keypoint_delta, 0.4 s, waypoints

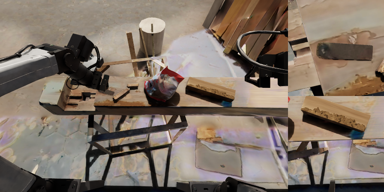R 311 276 212, 1 89 46, 100 1 -4, 98. L -215 491 347, 6 95 31, 97 2 -24, 98. Camera 585, -1 86 50, 100 1 0

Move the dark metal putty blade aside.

L509506510503499489506502500
